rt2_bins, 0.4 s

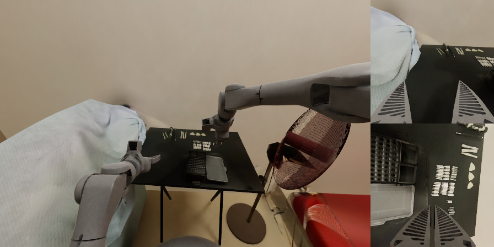R 551 -148 76, 37 -1 -93, 93 -3 37, 7. L 441 216 83, 84 0 -54, 0 -100 0, 119. Base. Camera -116 26 598, 86 0 -50, 0 -100 0

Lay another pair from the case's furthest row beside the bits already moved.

0 116 137 132 129 136 127 242 128 128 128 128 128 128 3 128 128 128
